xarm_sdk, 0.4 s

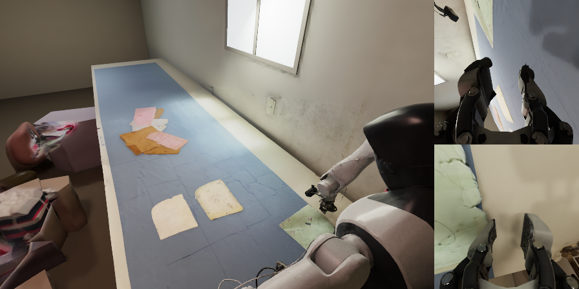R 370 -274 22, 3 -26 -97, 10 -96 26, 34. L 190 196 65, 45 -77 -45, -22 39 -89, 33. Camera -166 680 1077, 76 -35 -55, -42 -91 0
right.set_servo_cartesian([370.4, -273.9, 22.4, 164.8, -0.1, 5.9])
right.set_gripper_position(241)
left.set_servo_cartesian([190.4, 196.4, 65.3, -116.7, 0.1, -150.1])
left.set_gripper_position(231)

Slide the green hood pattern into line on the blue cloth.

right.set_servo_cartesian([370.5, -269.2, 20.6, 165.4, -0.1, 6.2])
right.set_gripper_position(251)
left.set_servo_cartesian([190.2, 196.6, 65.3, -116.6, 0.1, -150.2])
left.set_gripper_position(237)
